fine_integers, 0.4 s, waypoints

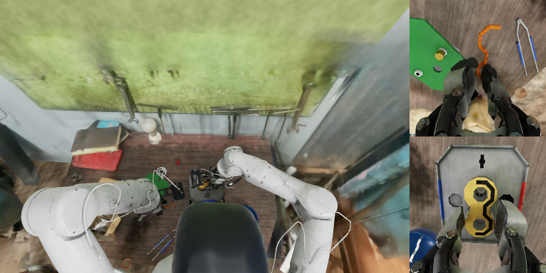R 427 -13 143, -7 41 -91, 99 16 0, 42. L 313 184 162, 8 -12 -99, -94 -34 -4, 6. Camera 78 20 1211, 49 -1 -87, 1 -100 2
42713,-1265,14294,-18076,-21153,-3937,4192,31263,18427,16220,25221,-17708,2123,565

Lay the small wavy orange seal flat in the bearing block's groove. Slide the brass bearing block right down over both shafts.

42829,-1405,13176,-18108,-21104,-3930,0,31277,18428,16222,25218,-17712,2130,0
